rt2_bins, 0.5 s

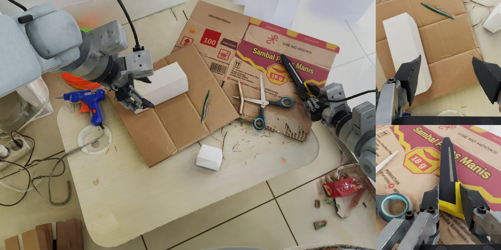R 541 -306 14, 82 28 -50, 32 -95 0, 22. L 506 81 163, 2 -45 -89, -100 -4 0, 58. Camera 131 47 982, 34 -4 -94, -13 -99 0

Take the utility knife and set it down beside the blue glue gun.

0 127 148 157 133 122 142 254 128 128 128 128 128 128 91
